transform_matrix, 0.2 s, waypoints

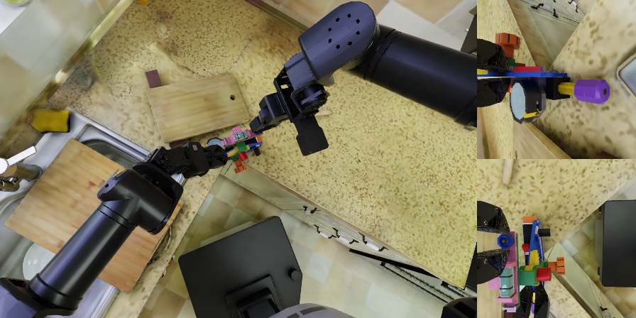R 507 -138 168, -1 13 -99, 1 99 13, 20. L 485 -32 83, 2 -70 -71, 100 2 0, 6. Camera 363 79 799, 13 -20 -97, -36 -92 14
right matrix: -1.000 0.007 -0.015 0.507 0.005 0.992 0.130 -0.138 0.016 0.130 -0.991 0.168; gripper: 0.020
left matrix: -0.015 1.000 0.015 0.485 0.710 0.021 -0.703 -0.032 -0.704 0.001 -0.711 0.083; gripper: 0.006

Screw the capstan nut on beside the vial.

right matrix: -0.990 0.139 -0.023 0.505 0.135 0.982 0.134 -0.140 0.041 0.130 -0.991 0.168; gripper: 0.016
left matrix: -0.018 1.000 0.014 0.484 0.714 0.023 -0.700 -0.030 -0.700 -0.003 -0.714 0.080; gripper: 0.000
